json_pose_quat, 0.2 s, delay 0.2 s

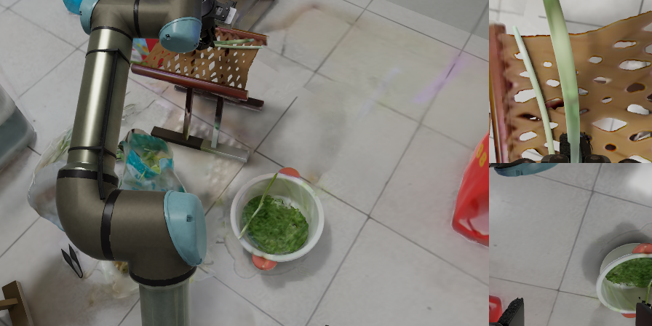R 260 -152 428, 49 -1 -87, -3 100 -2, 88. L 834 353 373, 30 1 -95, -95 3 -30, 9. Camera 131 -14 1139, 45 18 -87, 36 -93 0
{"right": {"position": [0.260, -0.152, 0.428], "rotation": [0.251, -0.015, 0.968, -0.006], "gripper": 0.088}, "left": {"position": [0.834, 0.353, 0.373], "rotation": [0.114, -0.690, 0.708, -0.103], "gripper": 0.009}}

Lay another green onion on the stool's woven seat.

{"left": {"position": [0.852, 0.370, 0.334], "rotation": [0.117, -0.706, 0.690, -0.104], "gripper": 0.008}}
